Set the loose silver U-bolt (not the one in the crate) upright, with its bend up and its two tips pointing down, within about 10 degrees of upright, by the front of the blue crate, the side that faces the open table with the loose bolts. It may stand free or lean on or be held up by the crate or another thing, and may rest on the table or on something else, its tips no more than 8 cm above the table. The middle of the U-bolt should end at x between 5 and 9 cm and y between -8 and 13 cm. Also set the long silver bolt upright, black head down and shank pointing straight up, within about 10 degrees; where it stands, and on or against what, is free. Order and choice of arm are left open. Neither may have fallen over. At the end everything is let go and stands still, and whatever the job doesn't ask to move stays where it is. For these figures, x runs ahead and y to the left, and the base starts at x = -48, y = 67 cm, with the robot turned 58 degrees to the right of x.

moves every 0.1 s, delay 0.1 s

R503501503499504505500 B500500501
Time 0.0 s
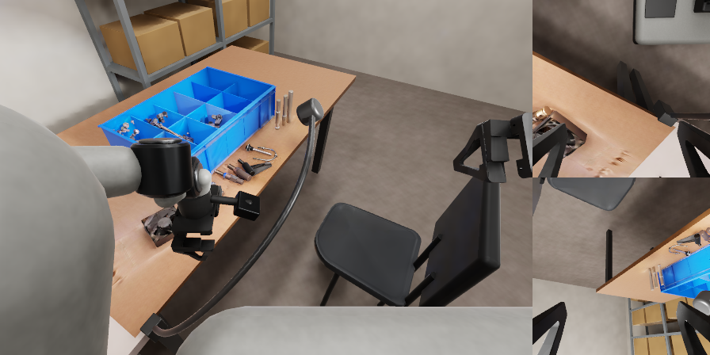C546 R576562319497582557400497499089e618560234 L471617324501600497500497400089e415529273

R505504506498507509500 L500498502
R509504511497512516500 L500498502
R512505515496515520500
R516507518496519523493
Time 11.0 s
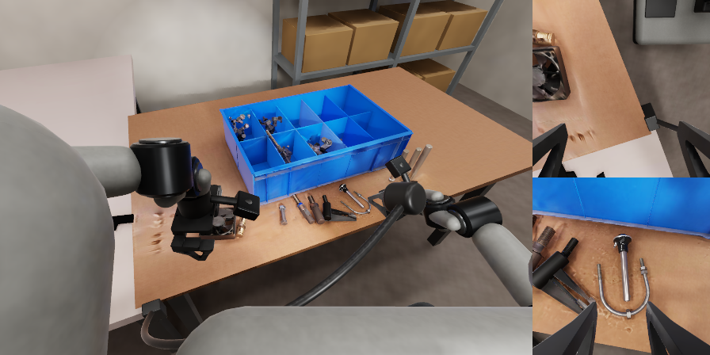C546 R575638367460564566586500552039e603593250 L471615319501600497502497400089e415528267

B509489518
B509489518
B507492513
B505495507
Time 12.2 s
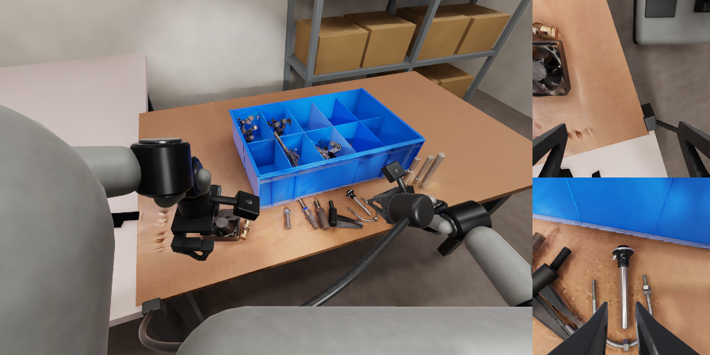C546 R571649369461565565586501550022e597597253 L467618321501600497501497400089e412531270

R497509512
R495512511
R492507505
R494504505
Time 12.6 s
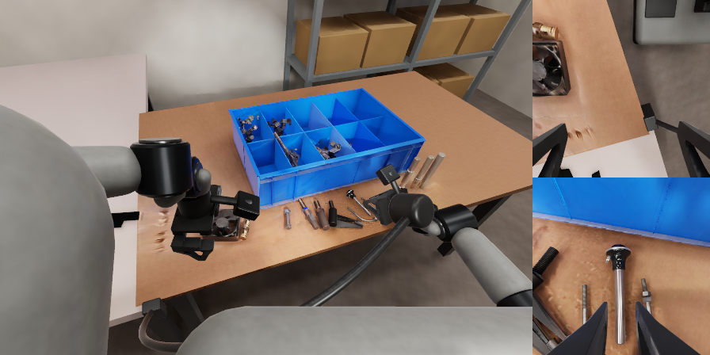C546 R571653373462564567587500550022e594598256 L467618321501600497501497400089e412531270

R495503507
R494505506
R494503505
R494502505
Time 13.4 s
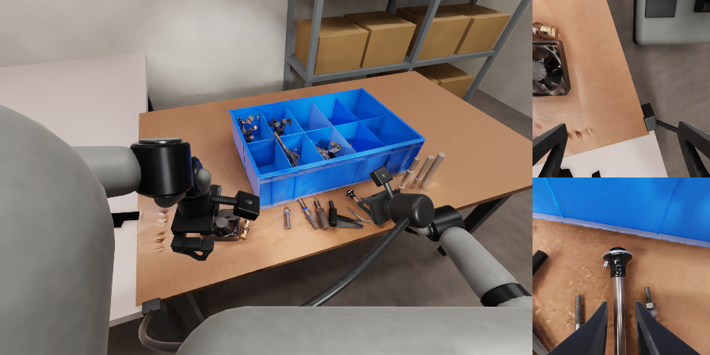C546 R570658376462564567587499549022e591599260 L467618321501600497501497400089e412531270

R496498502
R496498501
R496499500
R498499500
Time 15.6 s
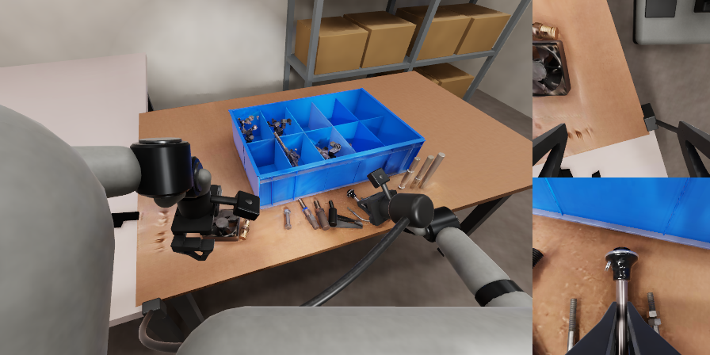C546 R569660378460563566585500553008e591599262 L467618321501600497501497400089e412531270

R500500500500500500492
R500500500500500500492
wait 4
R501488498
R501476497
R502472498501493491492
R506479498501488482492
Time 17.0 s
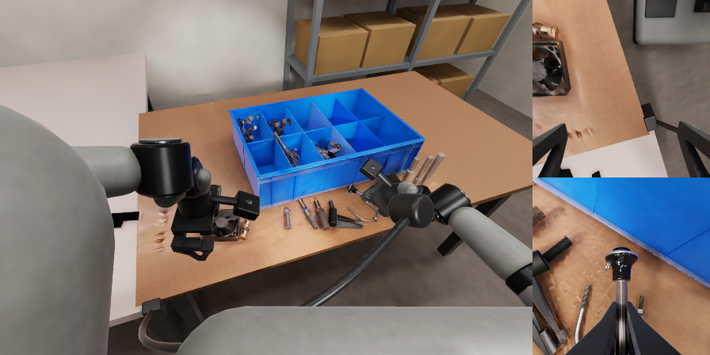C546 R569646375467577555559471575008e602586264 L467618321501600497501497400089e412531270

R521478502502480473492
R523481503502480473492
R524484503502479474492
R525486504502479474492
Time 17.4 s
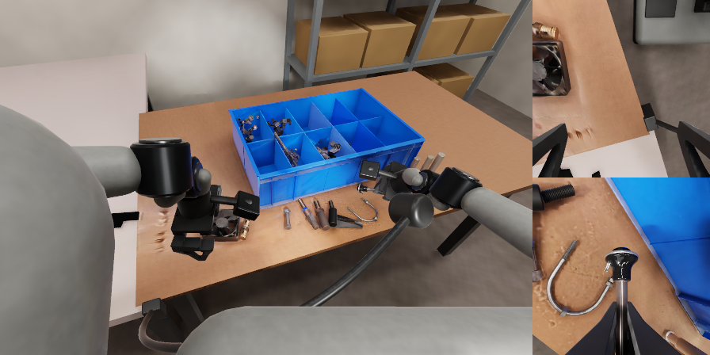C546 R576641375483585549521455587008e609574268 L467618321501600497501497400089e412531270

R529490504502480473492
R529493503502481474492
R527493503502480474492
R528494503501480474492
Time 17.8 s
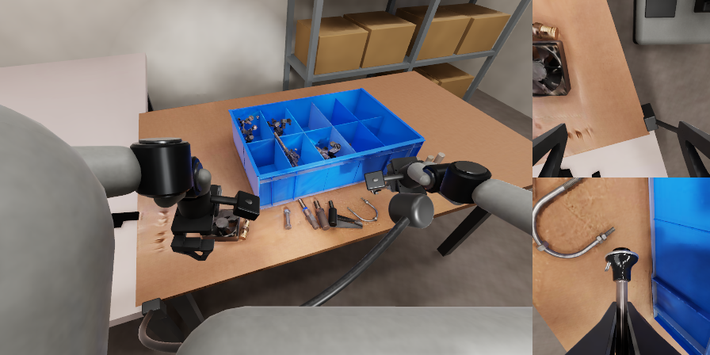C546 R586638375501587549477453585008e611566270 L467618321501600497501497400089e412531270

R528494504501480474492
R528495504502481474492
R527497503502481474492
R527500502501480474492
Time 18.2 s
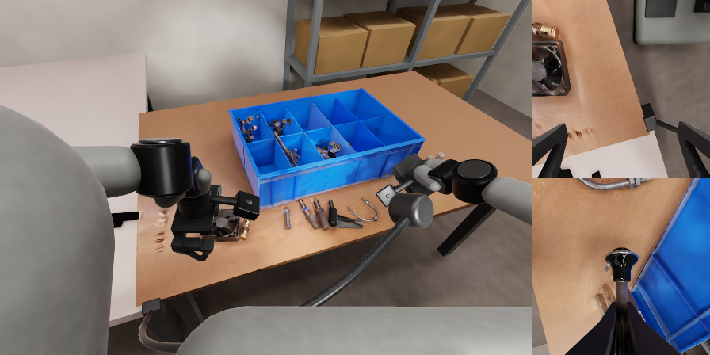C546 R596638377519583553439467572008e612562271 L467618321501600497501497400089e412531270

R526503503501480474492
R525504504502480474492
R519510503501483479492
R514516502501486484492
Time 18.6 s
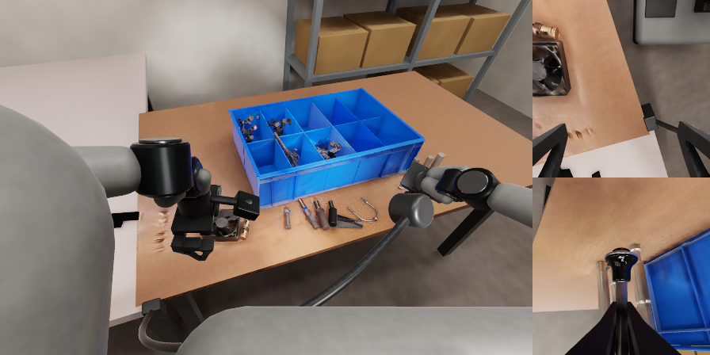C546 R607640377533572561415494552008e612562271 L467618321501600497501497400089e412531270

R510520503501492492492
R508524502500497499492
R504519499
R500506500
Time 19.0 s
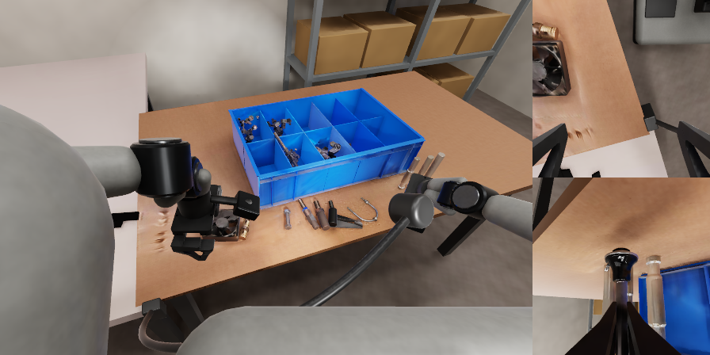C546 R611648377534570563412501547008e610565272 L467618321501600497501497400089e412531270

R497499502
R498496503
R498496503
R498496503
R499497503
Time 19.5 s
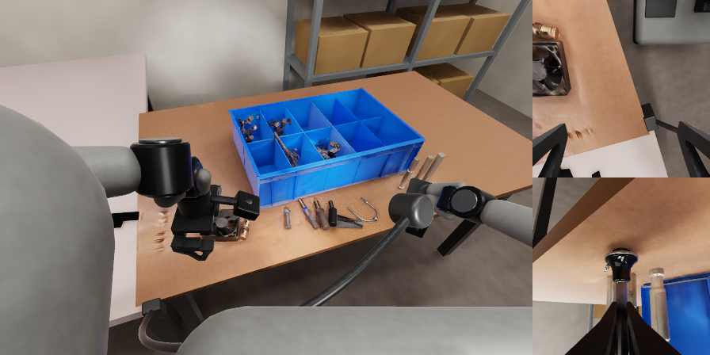C546 R611649377533570563411501547008e610567272 L467618321501600497501497400089e412531270

R500497502
R500498501
hold
hold
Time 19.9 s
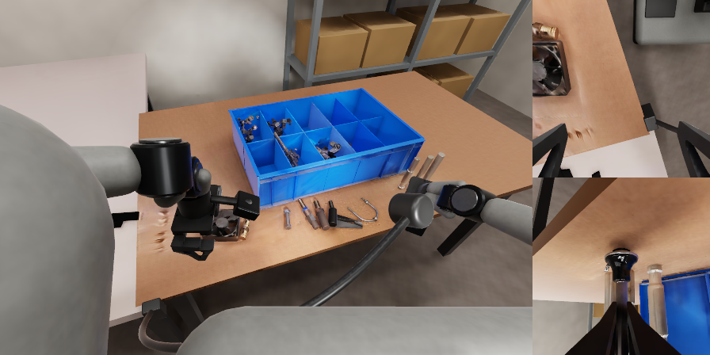C546 R611648378533570563411500546008e610567272 L467618321501600497501497400089e412531270

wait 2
R500503500
R500505500
R500507499
R501510498
R502507499
R502506499
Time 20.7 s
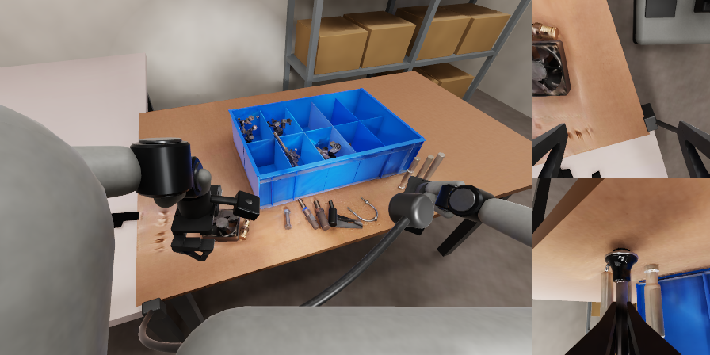C546 R610649379533569564411500546008e609568272 L467618321501600497501497400089e412531270

R501507498
R501509497
R501509497
R502508498
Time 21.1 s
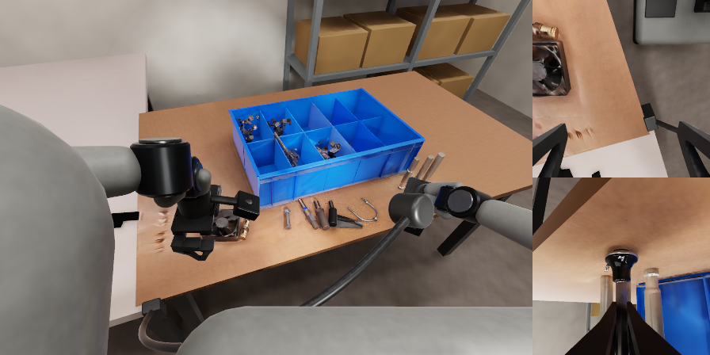C546 R610651379533569564411500545008e608569273 L467618321501600497501497400089e412531270

R502507499
R501507498
R501508497
R501510496
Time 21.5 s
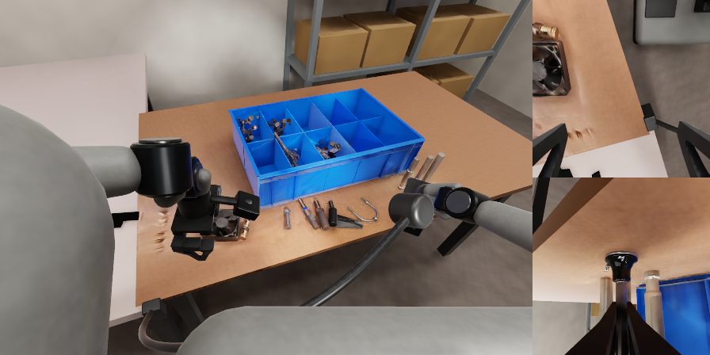C546 R610651380533569565411500545008e608569273 L467618321501600497501497400089e412531270

R500500500500500500492
R500500500
R500502499
R501502499
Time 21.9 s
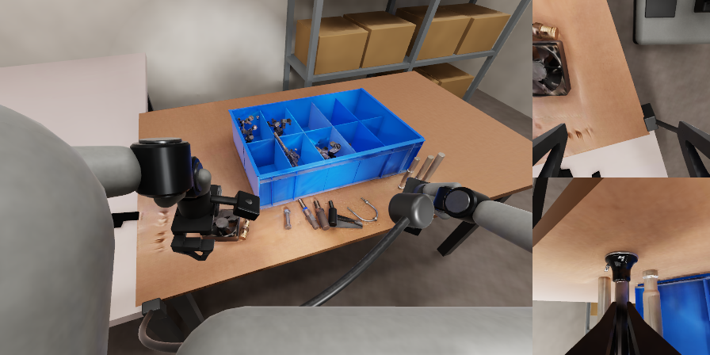C546 R610651380532569565411500545008e608570273 L467618321501600497501497400089e412531270

R502502498500500500536
R501502498500500500536
R502502498500501500529
R501502498500501500508
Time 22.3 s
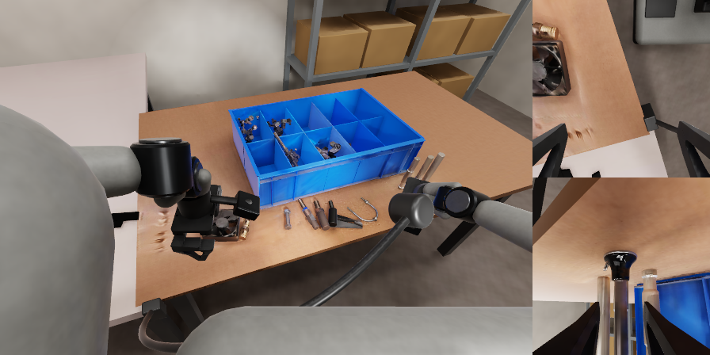C546 R610651380532569565411499545042e608570273 L467618321501600497501497400089e412531270

R501502498
R501502499
hold
hold
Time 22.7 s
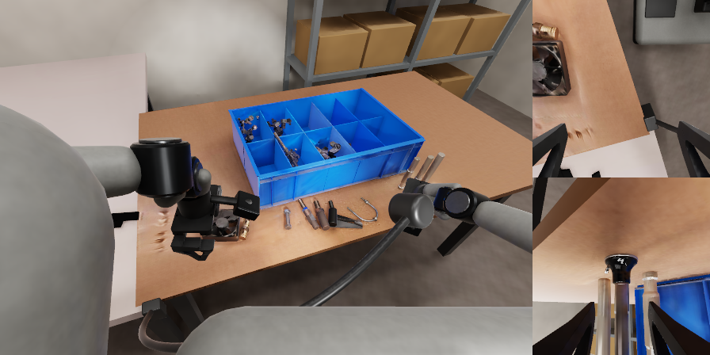C546 R610651380532569565411499545043e609569272 L467618321501600497501497400089e412531270

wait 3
R497492492
R493483484
R490477478499503504500
R490478475498506507500
R489485477497512515500
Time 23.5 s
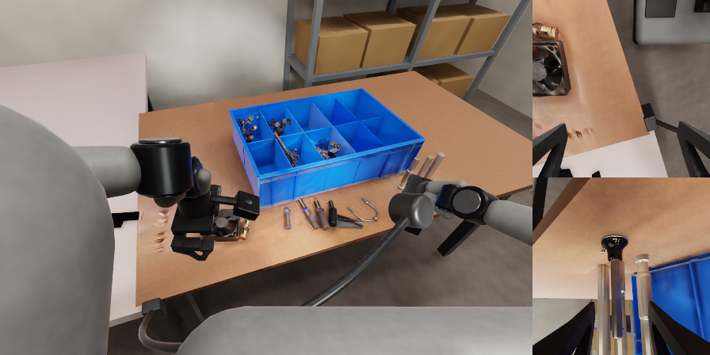C546 R606642374531570564413494549043e613563268 L467618321501600497501497400089e412531270

R488490482497517522500
R487493486497519524500
R486491489497519524500
R482494490497519525492
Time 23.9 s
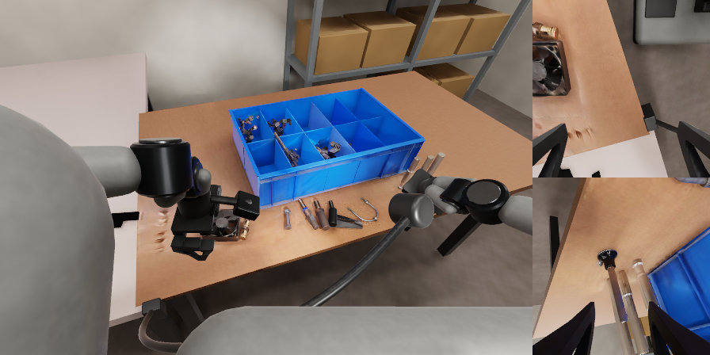C546 R599639368520581555435469569043e615558265 L467618321501600497501497400089e412531270

R481497491497519525492
R480498491497519525486
R479497492498518525491
R478496494499518525486
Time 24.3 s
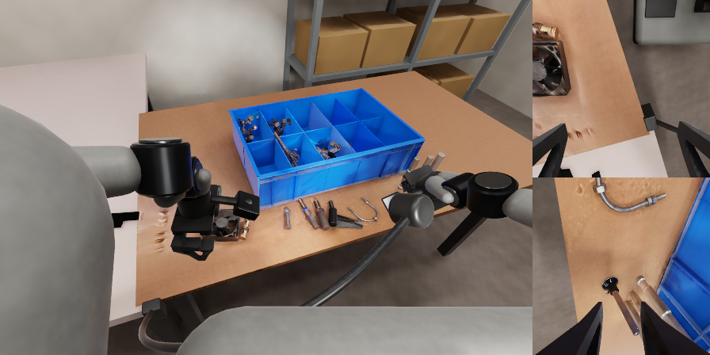C546 R592637365504588548471455585025e616557264 L467618321501600497501497400089e412531270

R478497494498519525492
R478498494498519526500
R478497495499519526500
R478500495498519525500
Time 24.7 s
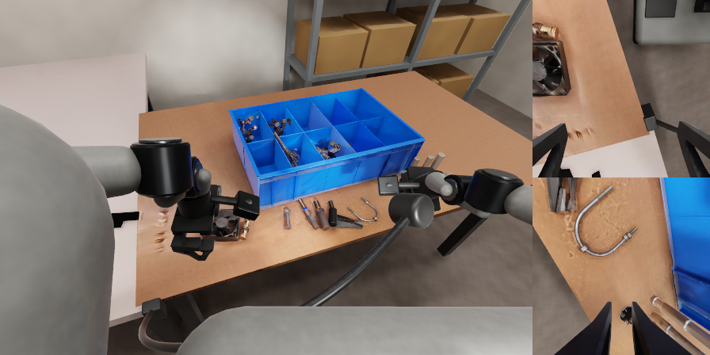C546 R583636363484587548513454588016e617559262 L467618321501600497501497400089e412531270

R478504496498518525500e498518492
R479508499498519525500e496525491
R477513498498519526500
R478517498498519527500
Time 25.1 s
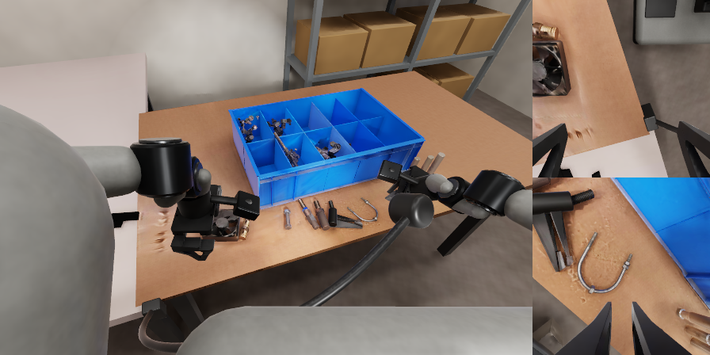C546 R575637363468579552550468581016e615567260 L467618321501600497501497400089e412531270

R485517502498520526500
R486515505498520526500
R484515506499520527500
R481525509500513517500
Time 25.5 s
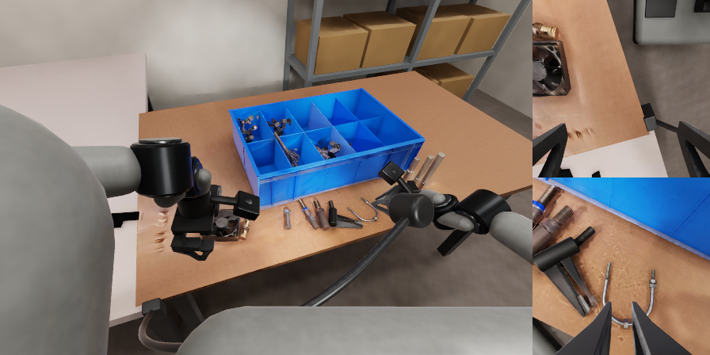C546 R570644365457567560577494563016e610579257 L467618321501600497501497400089e412531270

R478534512500506508500
R479529514501501503500
R484516518503500502500
R492502515503500501500e487511507
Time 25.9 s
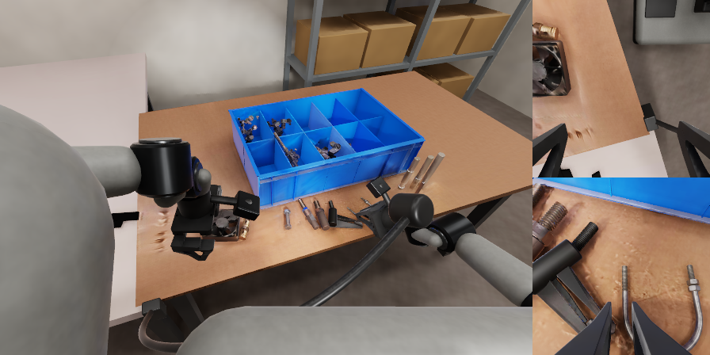C546 R564658367456566561581500558016e602589258 L467618321501600497501497400089e412531270

R495496508
R496495503
R498498501
R497497501
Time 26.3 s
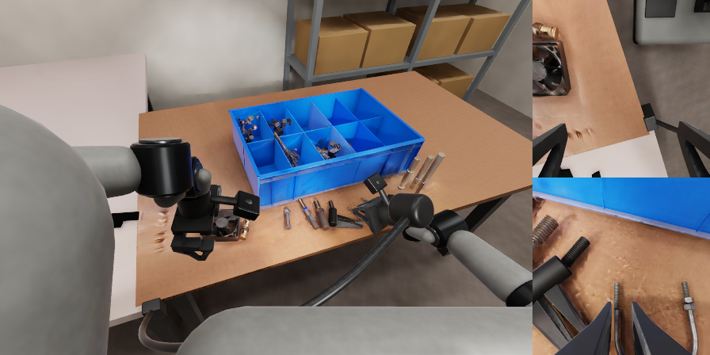C546 R564657370456564563581500558016e600591260 L467618321501600497501497400089e412531270

R497497501
R498498501
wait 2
R499502500500499500500
R499505499500498500500
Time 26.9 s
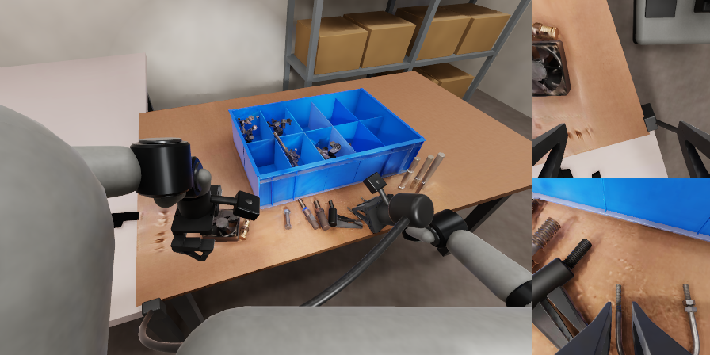C546 R563657370455564562581500559016e600591260 L467618321501600497501497400089e412531270

R501505500
R500505499500498501500
R498504499
R500504500
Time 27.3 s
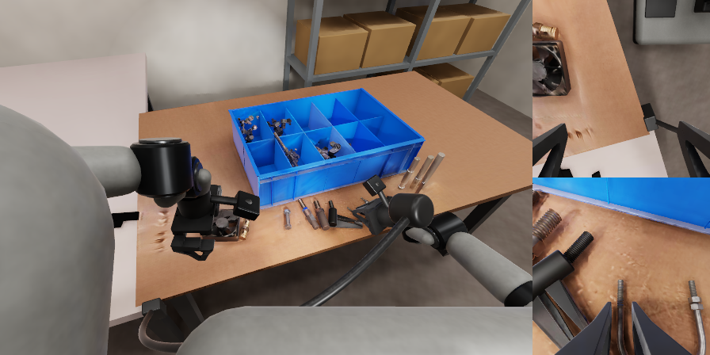C546 R563660369453564561580501561016e599592260 L467618321501600497501497400089e412531270

R500503501
R500500500
R500500500
hold
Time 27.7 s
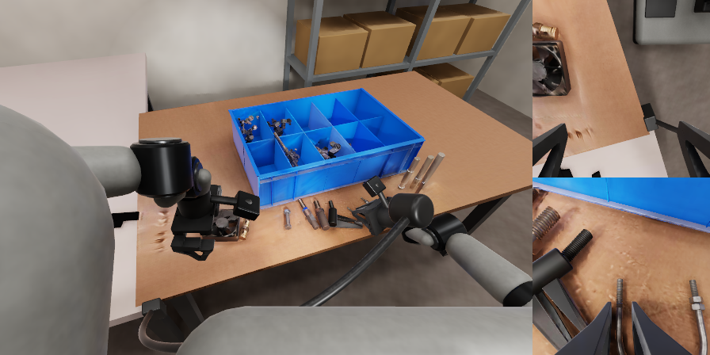C546 R563660369453564561580500561016e599592260 L467618321501600497501497400089e412531270

hold
R500500500500500500483
R500500500500500500483
R500500500500500500495
hold
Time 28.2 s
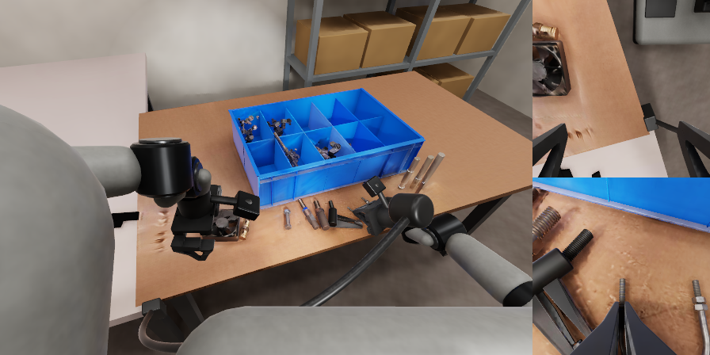C546 R563660369453564561579500561005e600591260 L467618321501600497501497400089e412531270

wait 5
R501490500500499499496
R501479499501498498496
R501477500503491491496
R502483500505485485496
R504484500507479480496
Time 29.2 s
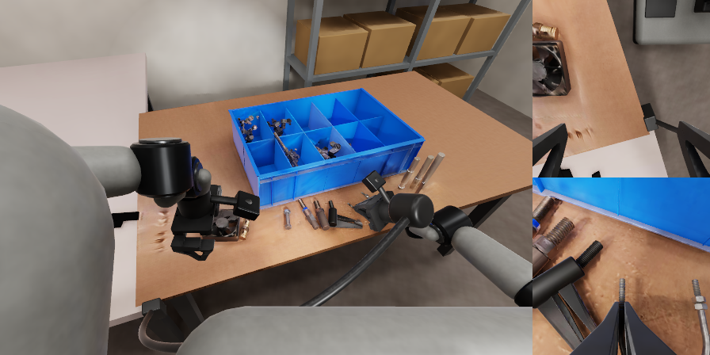C546 R563654368454568557572490569005e604586261 L467618321501600497501497400089e412531270

R501481500508476479496
R502479501508476478496
R502478502508476478496
R502479502508476478496
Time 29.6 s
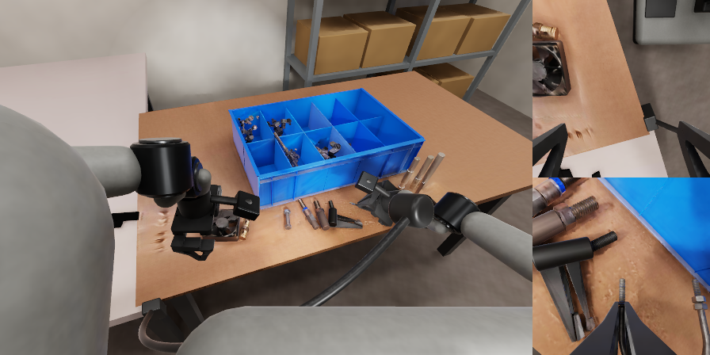C546 R563648368458576549538465586005e608577264 L467618321501600497501497400089e412531270

R503480502508476479496
R505481503508476479496e506484504
R507481504508476478496e505486504
R508485505507476478496
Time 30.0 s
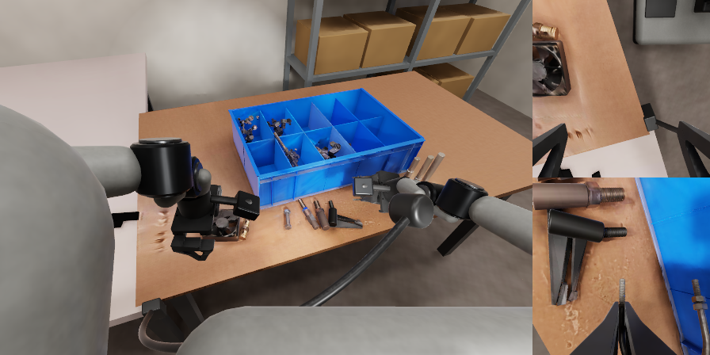C546 R565642368466583544494451587005e611570267 L467618321501600497501497400089e412531270

R512485509508477478496
R514491510508477478496
R517497508507477478496
R515501509506477478496
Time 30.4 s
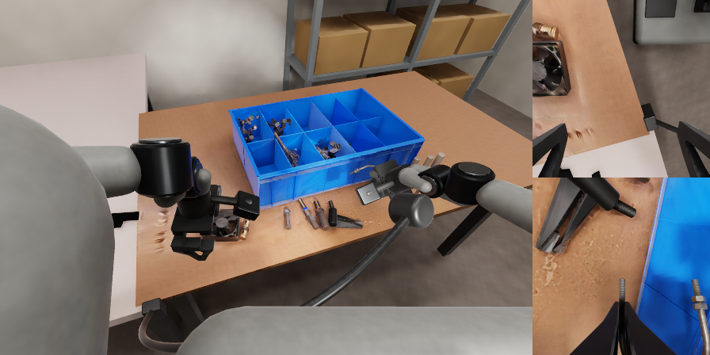C546 R570639371478587544450451572005e611566270 L467618321501600497501497400089e412531270

R512501511507477479496
R509502512508477479496e493506509
R508502513508477480496e493508508
R505504514508476481496
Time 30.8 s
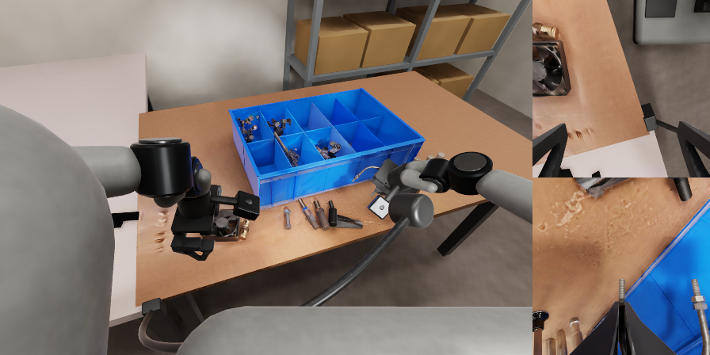C546 R576641374491588547417468545004e609566274 L467618321501600497501497400089e412531270

R504507514507476480496
R501505516508477480496
R496507514508476481496
R494515517506483487496
